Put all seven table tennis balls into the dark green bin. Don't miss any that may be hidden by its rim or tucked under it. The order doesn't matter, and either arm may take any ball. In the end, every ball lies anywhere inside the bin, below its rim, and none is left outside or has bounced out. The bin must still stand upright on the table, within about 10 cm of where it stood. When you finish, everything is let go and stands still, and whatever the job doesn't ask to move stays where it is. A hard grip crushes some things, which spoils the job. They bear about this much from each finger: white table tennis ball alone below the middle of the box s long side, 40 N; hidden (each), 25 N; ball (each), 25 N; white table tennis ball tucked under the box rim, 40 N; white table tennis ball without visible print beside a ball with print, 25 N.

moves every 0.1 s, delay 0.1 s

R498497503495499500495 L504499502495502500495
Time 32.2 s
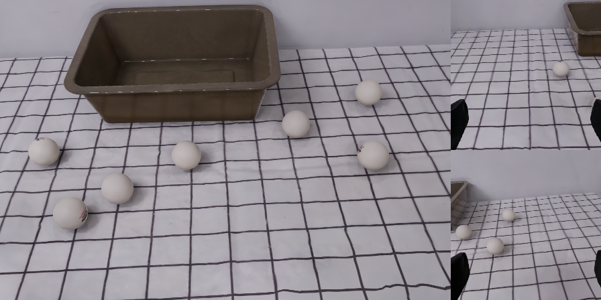C546 R566568299504528596600502495101 L418573302495536593600500506101

R496494506490497500495 L509498504490505499495
R493490512485496500492 L515496510485508499492
R491488517483494499492 L519495514482510498492
R490491523481494499492 L522497519481511499492
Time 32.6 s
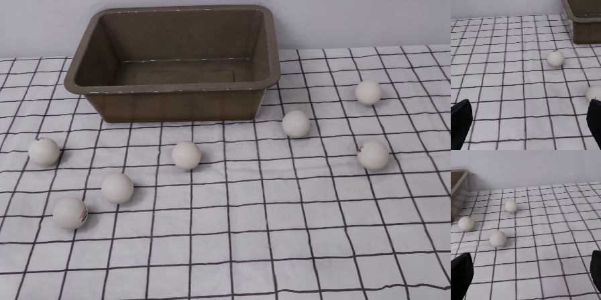C546 R564566302501542591600502498090 L421574303501551586600499499090

R489494527480494498492 L524499522481511499492
R488499531480493497492 L526503525481511500492
R488503534480494497492 L526507526481511501492
R488509535481494497492 L526512526482510502492
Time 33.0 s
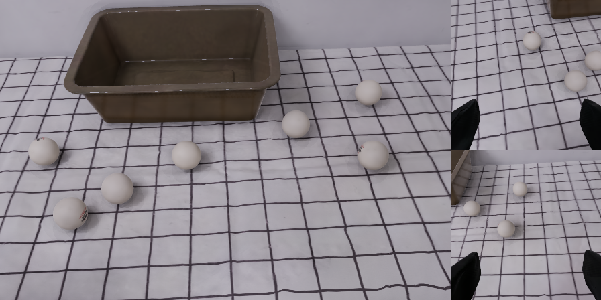C546 R560564311496562579600501505079 L429576309511570571599498487079

R488513535482495497492 L527516526483509502492
R487517533484495497492 L527518523485509502492
R487519532485494497492 L525519521486508503492
R487522530485495497494 L523520518488507503494
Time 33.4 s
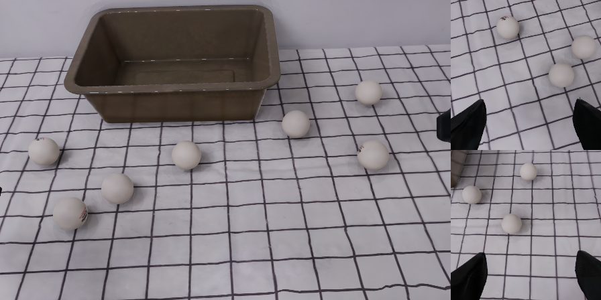C546 R557568323494576564599500510067 L437583316515583554597497478068

R487524528486495497500 L522520516489507503500
R486526526487495497500 L520520513490506503500
R487527524487495497500 L519519512492505502500
R487529522488496497500 L517519509493505502500
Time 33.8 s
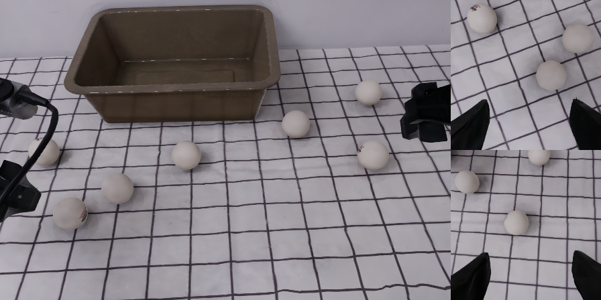C546 R552577332493586550599500515064 L442590319515590542596498471065

R488529519489496497500 L516517508493504502500
R492521513492497497500 L512511506496503501500
R494518510493497497500 L510509506497502501500
R495516509494497498500 L509508504497502501500
